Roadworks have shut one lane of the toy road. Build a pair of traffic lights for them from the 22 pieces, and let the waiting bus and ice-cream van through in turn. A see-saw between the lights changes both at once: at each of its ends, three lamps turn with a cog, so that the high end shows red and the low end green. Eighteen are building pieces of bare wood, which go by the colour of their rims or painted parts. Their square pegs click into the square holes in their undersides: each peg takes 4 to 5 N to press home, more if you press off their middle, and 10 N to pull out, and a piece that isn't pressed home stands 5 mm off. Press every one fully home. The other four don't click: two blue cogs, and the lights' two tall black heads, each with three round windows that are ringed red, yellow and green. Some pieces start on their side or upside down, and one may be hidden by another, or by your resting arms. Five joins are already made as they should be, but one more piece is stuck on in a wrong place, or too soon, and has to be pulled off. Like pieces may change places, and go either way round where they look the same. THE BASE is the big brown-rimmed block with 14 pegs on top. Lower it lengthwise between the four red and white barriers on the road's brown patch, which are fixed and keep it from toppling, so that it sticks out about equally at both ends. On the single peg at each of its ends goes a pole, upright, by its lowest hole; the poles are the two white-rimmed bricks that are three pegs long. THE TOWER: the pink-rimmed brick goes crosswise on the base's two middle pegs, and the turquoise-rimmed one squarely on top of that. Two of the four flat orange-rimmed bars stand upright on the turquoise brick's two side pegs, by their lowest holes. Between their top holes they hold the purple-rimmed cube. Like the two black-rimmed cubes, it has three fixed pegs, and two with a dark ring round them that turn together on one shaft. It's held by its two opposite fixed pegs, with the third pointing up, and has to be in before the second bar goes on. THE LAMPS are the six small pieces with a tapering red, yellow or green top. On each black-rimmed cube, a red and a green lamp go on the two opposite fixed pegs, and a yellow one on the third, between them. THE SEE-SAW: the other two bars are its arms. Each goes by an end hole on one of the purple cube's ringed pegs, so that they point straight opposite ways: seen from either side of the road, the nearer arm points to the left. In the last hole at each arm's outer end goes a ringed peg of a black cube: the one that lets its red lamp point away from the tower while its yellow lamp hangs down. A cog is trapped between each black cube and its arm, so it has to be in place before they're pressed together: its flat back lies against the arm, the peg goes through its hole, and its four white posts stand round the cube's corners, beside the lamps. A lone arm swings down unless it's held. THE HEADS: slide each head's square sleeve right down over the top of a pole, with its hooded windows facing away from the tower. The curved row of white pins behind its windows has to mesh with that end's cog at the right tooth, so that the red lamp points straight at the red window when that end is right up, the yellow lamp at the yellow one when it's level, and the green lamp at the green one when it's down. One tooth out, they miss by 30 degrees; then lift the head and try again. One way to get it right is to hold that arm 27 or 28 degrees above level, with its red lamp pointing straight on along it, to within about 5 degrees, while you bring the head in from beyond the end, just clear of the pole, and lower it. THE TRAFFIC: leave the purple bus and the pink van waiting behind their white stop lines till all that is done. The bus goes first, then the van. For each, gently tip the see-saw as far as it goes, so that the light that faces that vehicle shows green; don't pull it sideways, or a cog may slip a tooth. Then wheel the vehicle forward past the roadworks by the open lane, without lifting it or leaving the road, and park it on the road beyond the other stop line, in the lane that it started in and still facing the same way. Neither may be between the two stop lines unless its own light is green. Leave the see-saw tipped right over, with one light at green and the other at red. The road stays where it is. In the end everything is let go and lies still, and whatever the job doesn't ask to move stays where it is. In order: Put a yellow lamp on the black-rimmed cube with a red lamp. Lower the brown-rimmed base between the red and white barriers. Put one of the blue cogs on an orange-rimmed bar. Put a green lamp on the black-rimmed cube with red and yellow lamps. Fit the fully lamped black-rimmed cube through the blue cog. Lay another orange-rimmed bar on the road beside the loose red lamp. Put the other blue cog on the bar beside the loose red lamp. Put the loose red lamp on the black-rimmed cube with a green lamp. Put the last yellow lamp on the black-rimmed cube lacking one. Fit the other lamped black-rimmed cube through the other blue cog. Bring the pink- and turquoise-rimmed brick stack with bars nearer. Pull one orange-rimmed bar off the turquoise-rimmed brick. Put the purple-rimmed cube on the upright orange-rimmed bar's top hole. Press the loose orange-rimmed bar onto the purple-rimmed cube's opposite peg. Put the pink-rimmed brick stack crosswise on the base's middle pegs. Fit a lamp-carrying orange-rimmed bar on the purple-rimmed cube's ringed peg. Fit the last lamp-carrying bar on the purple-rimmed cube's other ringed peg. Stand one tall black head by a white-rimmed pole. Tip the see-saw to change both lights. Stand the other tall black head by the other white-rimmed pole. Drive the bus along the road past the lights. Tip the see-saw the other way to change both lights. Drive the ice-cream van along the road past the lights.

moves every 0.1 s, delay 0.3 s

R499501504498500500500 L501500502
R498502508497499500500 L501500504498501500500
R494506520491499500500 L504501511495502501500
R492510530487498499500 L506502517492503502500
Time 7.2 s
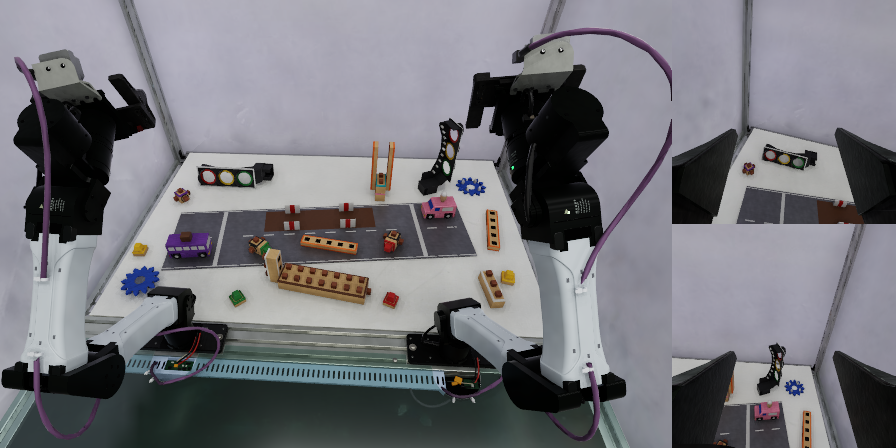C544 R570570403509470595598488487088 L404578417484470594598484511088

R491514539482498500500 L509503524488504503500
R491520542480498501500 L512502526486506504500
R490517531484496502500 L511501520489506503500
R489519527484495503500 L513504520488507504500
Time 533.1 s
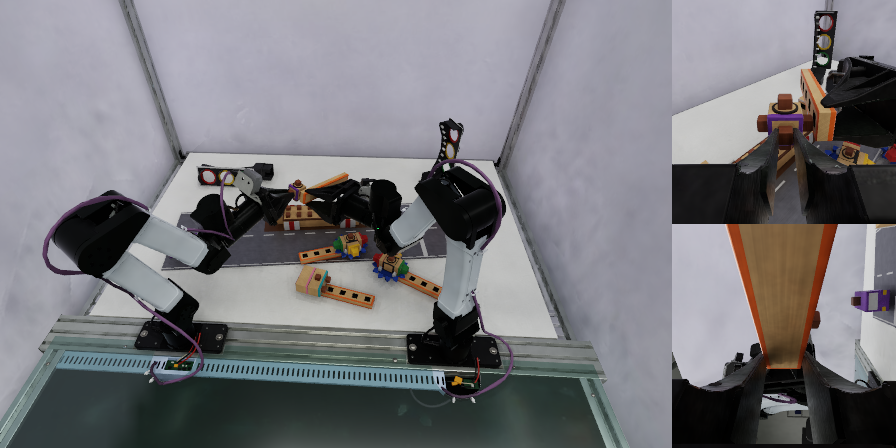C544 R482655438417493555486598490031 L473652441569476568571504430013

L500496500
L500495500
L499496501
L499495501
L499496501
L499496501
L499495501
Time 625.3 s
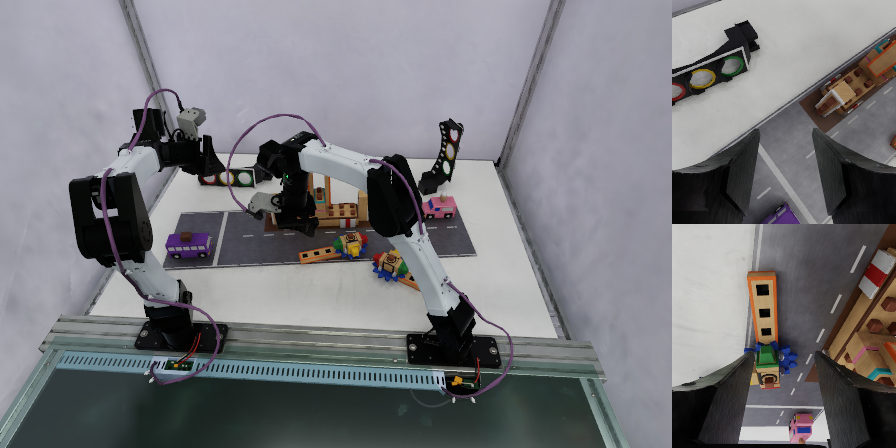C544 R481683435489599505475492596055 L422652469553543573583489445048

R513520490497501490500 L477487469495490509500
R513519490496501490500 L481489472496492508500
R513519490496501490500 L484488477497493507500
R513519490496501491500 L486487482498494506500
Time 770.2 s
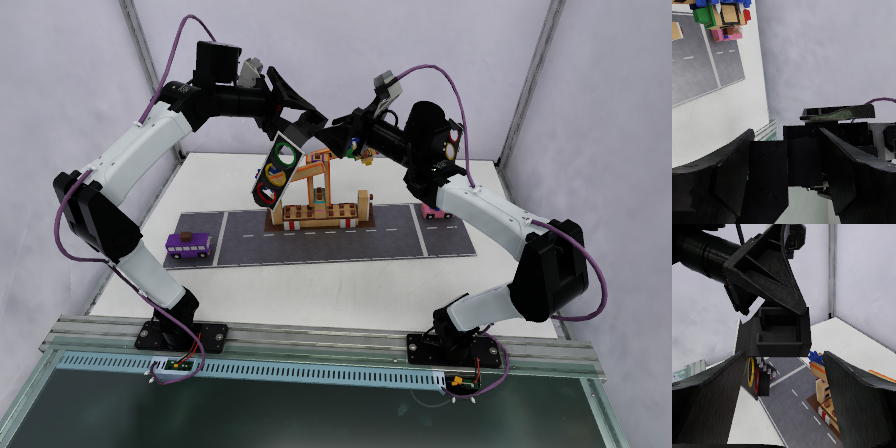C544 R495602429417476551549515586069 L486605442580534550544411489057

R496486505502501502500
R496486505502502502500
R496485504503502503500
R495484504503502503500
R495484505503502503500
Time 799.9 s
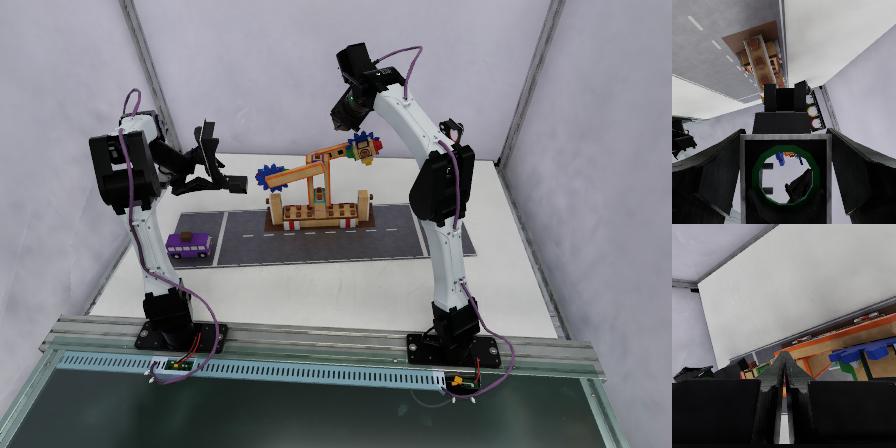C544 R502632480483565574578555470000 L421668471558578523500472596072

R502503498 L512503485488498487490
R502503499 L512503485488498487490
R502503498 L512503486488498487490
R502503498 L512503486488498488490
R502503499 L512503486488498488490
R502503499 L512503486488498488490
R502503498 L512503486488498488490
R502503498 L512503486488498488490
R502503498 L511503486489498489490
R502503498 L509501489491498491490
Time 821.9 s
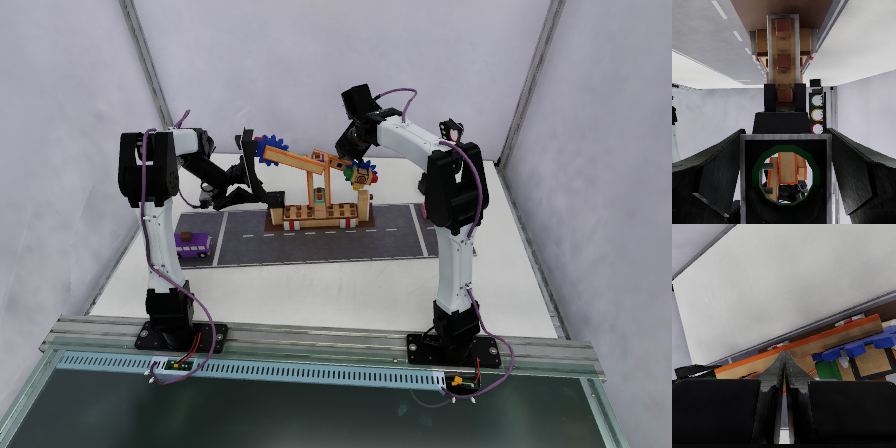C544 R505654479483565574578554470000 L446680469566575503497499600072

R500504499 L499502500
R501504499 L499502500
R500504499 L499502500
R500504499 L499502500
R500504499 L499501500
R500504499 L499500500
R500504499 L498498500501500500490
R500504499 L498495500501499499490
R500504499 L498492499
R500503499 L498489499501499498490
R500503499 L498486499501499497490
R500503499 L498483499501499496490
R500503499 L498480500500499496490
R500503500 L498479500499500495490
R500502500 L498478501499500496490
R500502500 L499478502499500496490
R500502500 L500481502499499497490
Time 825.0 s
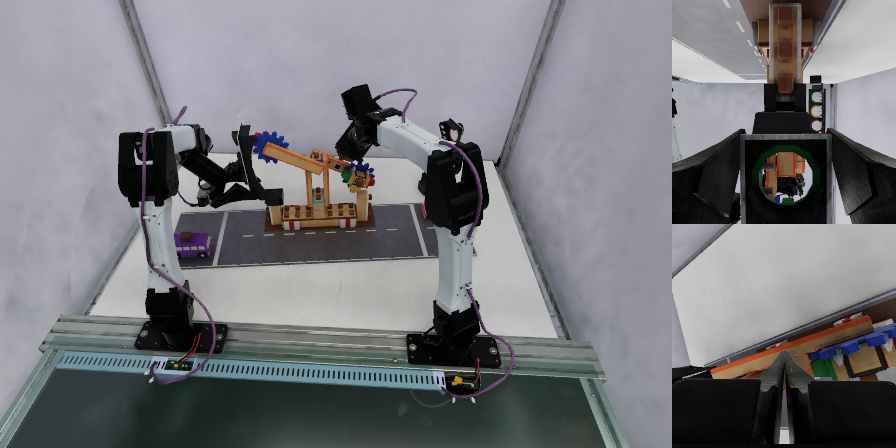C544 R505654478484566574578554469000 L445677469567574501497501600072

L501487501501499497490
L501487501501499497490
L501487501501499497490
L501487501501499497490
L501487501501499497490
L501487501501499497490
L501489501
L501492501
L501495501
L502496501
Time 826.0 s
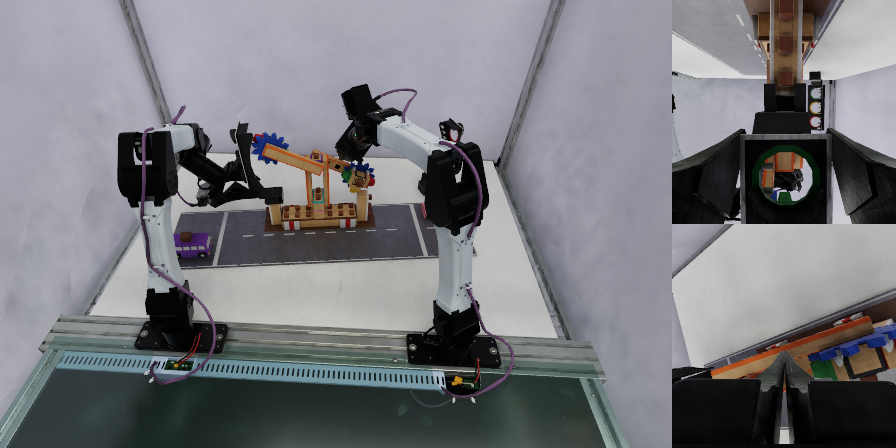C544 R505654478484566574578554469000 L445676469569572501496502600072

L502496502
L502497502
L502497502
L502498502502501502490
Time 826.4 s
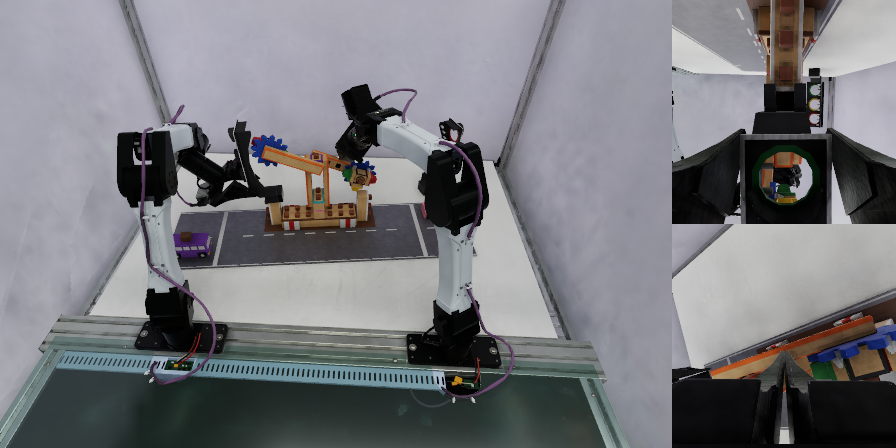C544 R505654478484566574578554469000 L445675469570571501495503600072

L502498502502501502490
L502498502503501502490
L501500501502501502490
L502501501502501502490
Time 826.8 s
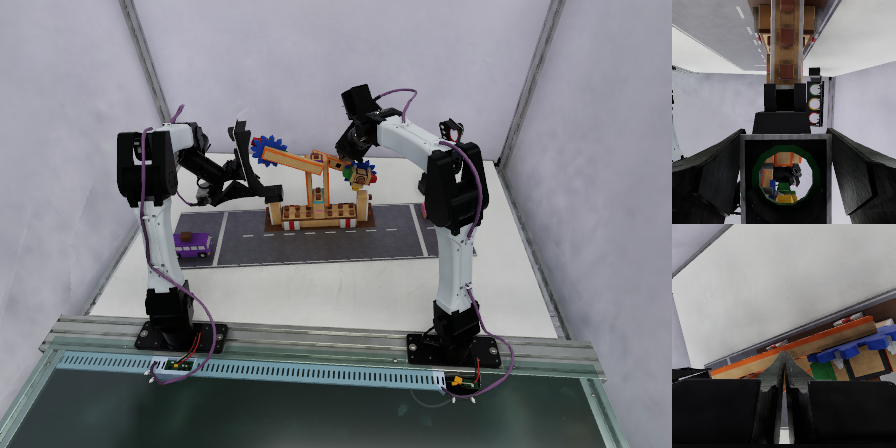C544 R505654478484566574578554469000 L445674469570571501495503600072

L502501501
L502501501503501502490
L502501501503501502490
L501500501503501502490
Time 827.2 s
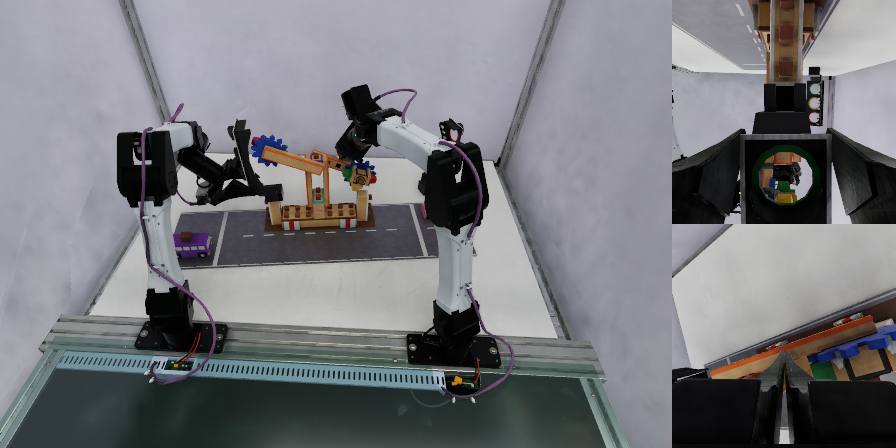C544 R505654478484566574578554469000 L445674469570571501495503600072

L501500501503501502490
R500502500 L500500500503501502490
R500502500 L500499500503501503490
R500502500 L499499500503501503490
R500501500 L499498500503501503490
R499501500 L499499500503501503490
L499499500503501503490
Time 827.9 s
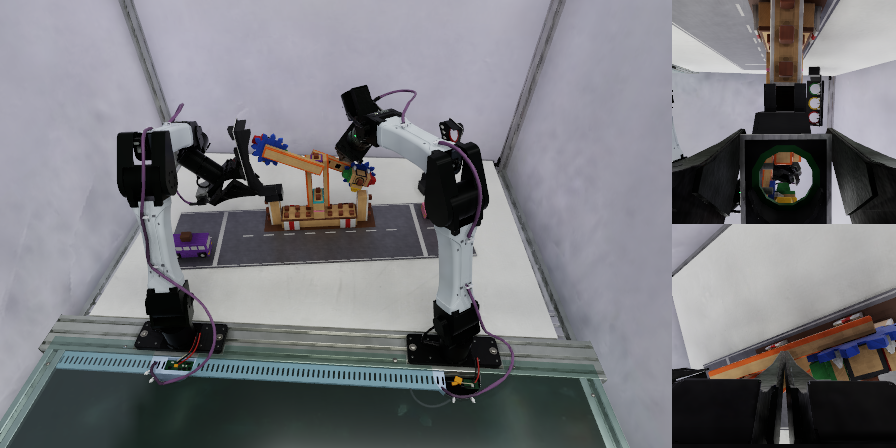C544 R505655478484566574578554469000 L445674469570571501495503600072

L500499501504501503490
L500499501504501503490
L500499501504501503490
L500499501504501503490
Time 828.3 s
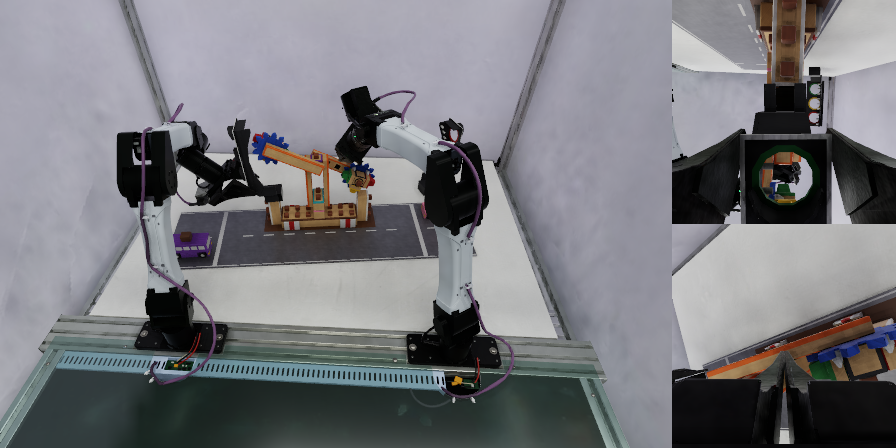C544 R505655478484566574579554469000 L444674468570571501495504600072

L500499501504501503490
L500499501504501503490
L500499501503501503490
L500502500502501503490
L500504500501501503490
L500505500
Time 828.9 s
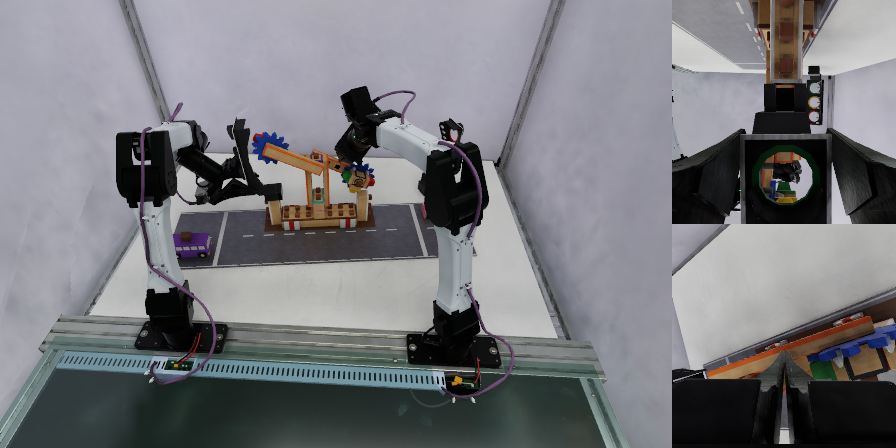C544 R505655478484566574579554469000 L444673469570571502495502600072

L500505499
L500505499
L500506499
L500506499499500503490
L500507499
L500507499
L500507499
L501507499
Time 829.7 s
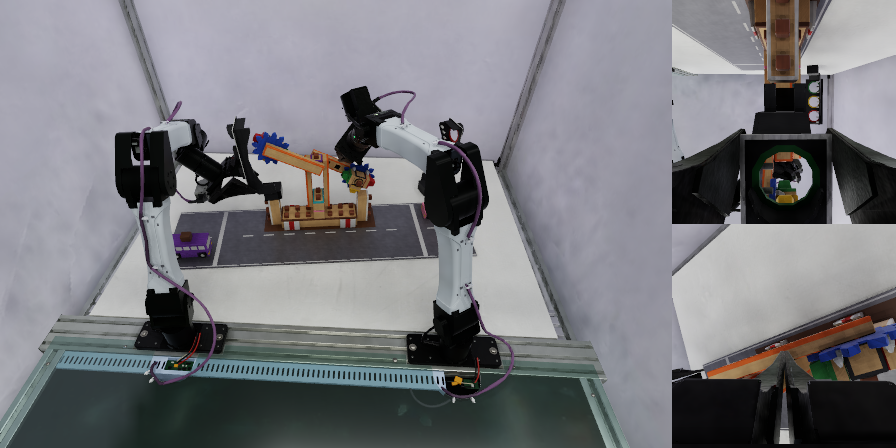C544 R505655478484566574578554469000 L444672469570572503495501600072

L501507498
L500507498
L500507498
L500507498
L500507498
L500507498
L500507498
L501507498
L501507498
L500506498
L500506498
L501506497
L501506498
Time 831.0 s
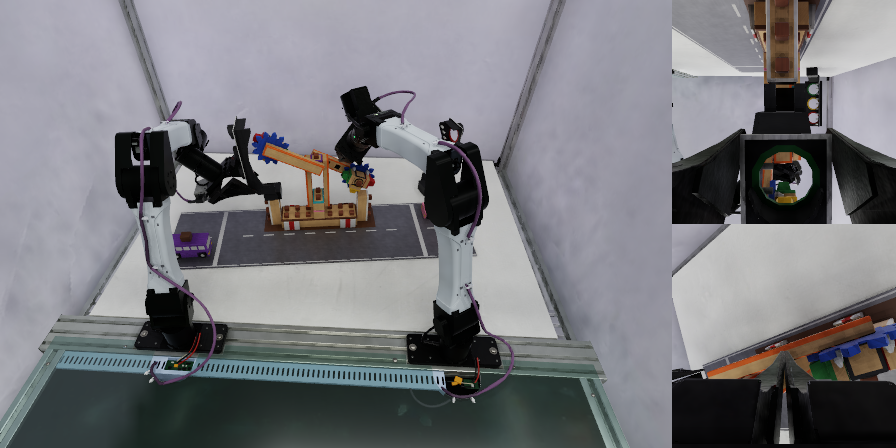C544 R505655478484566574578554469000 L444673469569572503494501600072

L501506498
L501506497
L501506497
L501506497
L501506497
L501506497
L501505497
L501504497
L501503498
L501503498
L501503498
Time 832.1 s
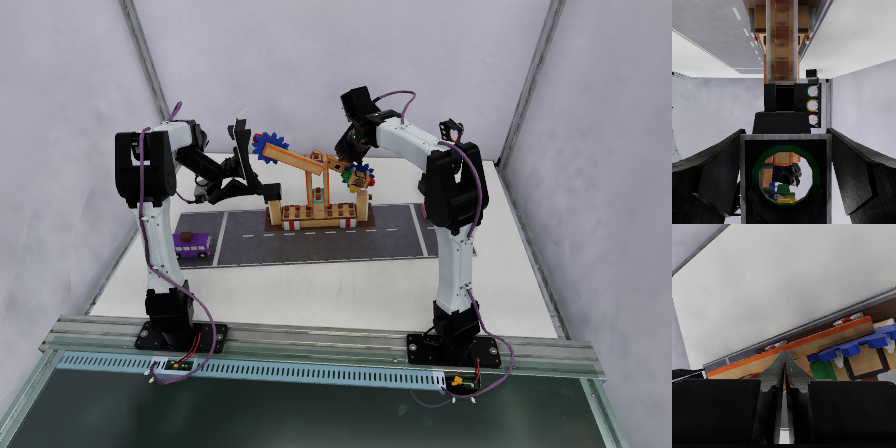C544 R505655478484566574578554469000 L444673469568573503494501600072

L501501498
L502500497
L502500498
L501501498
L501503498
L502504498
L502505498
L501506499
L502505498
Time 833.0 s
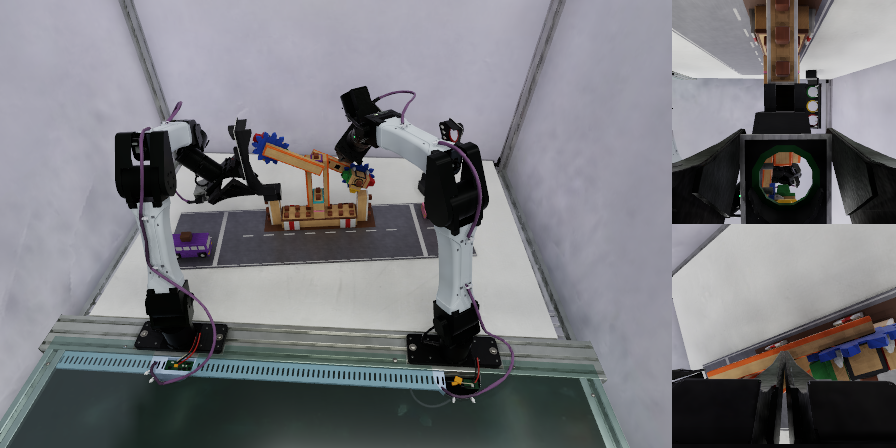C544 R505655478484566574578554469000 L444673469568573503494501600072

L502505498
L501505498
L502506498
L502505498
L502505498
L502505498
L502506498
L501506498
L501505498
L502505498
L501505498
L501505498
L502505498
L501505498
L501505498
L502505498
L502505498
L502505498
L501505498
L501505498
L501505498
L501505498
L501505498
L501505498
L501506496498500500490
L501506494496500501490
L501507492495500502490
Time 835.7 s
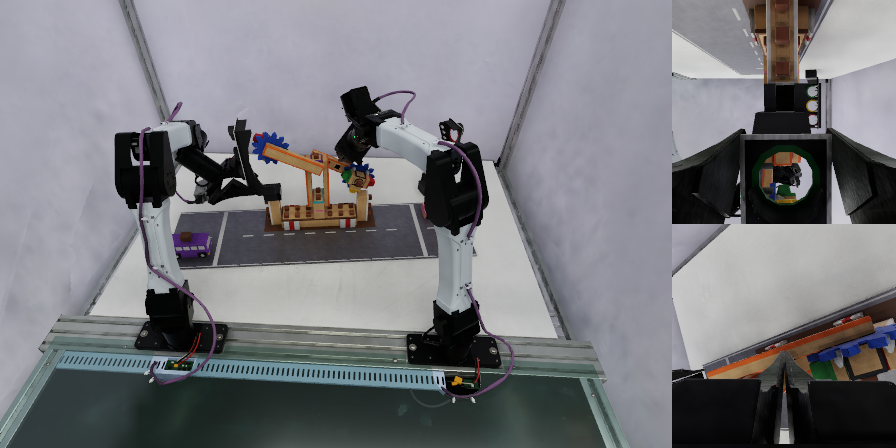C544 R505655478484566574578554469000 L444673469568573504494500600072

L499505492495500502490
L498504491495500502490
L498504490494500502490
L498505488493500502490
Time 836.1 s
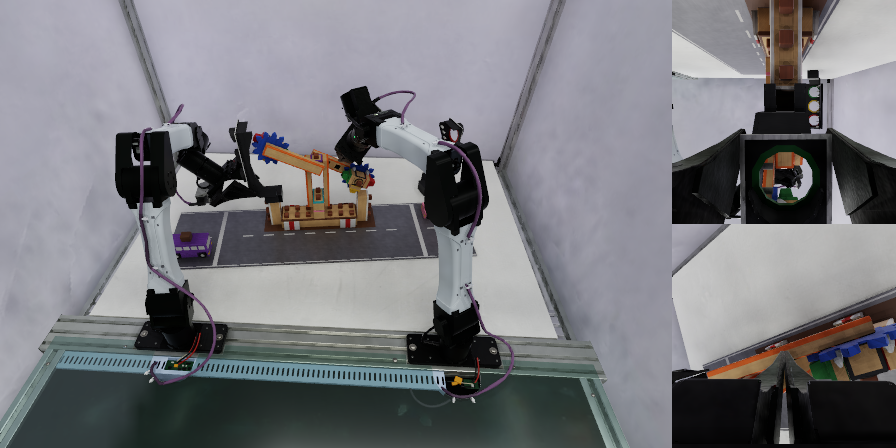C544 R505655478484566574578554469000 L445674468569573503494501600072

L498505487493500502490
L498505487493500502490
L498505487493500502490
L498504490494500502490
L498502493495500502490
L498502494496500501490
L498501497497500501490
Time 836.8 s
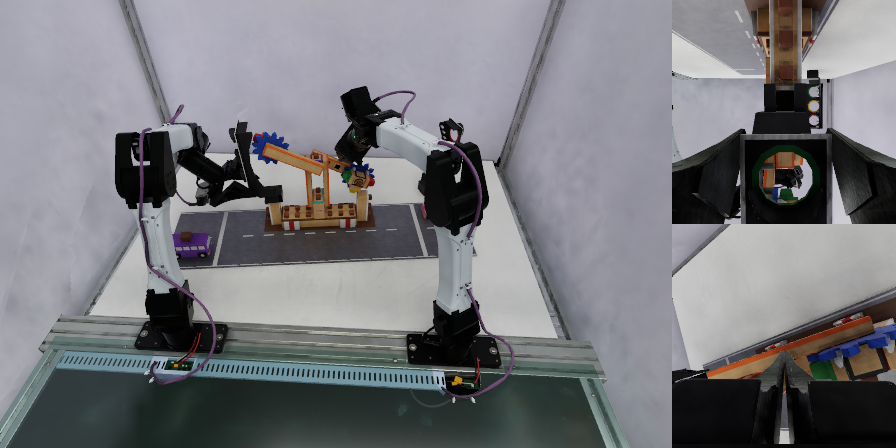C544 R505655478484566574578554469000 L445675468569573503494501600072

L497500500499500501490
L497499501
L497499501
L497499501
L497499501
L497499501
L498499501
L498499501
L498500501
L498501501
L498501501
L498501501
L498501501
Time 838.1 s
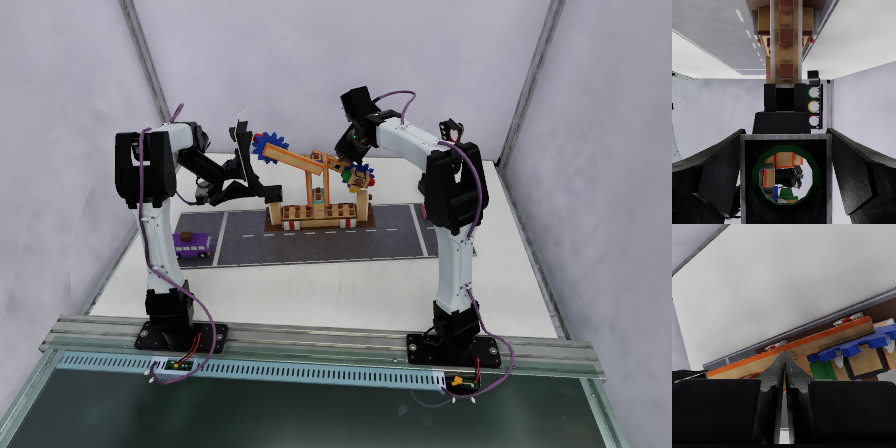C544 R505655478484566574578554469000 L444674468568573503494501600072

L498501501
hold
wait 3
L500501501501500501490
L501501501500500502490
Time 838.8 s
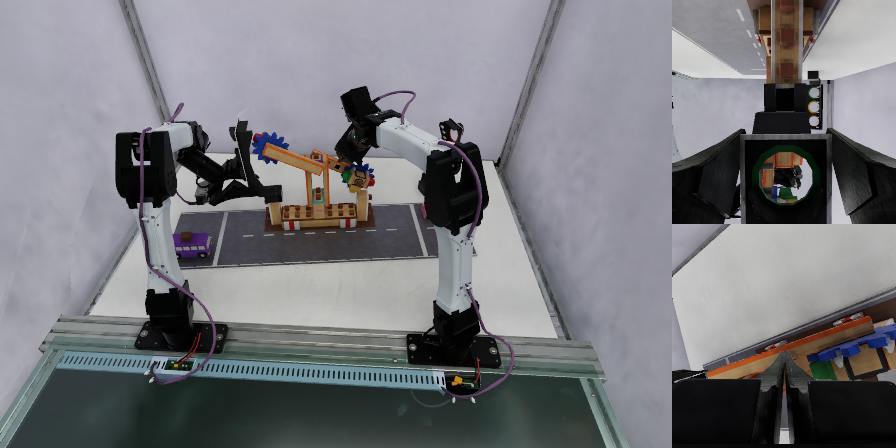C544 R505655478484566574578554469000 L444674468568573502494502600072

L501500501500500505490
L501500502500501507490
L501500502500501507490
L501501502500500506490
L500502502500499504490
L500502502500499503490
L499502502
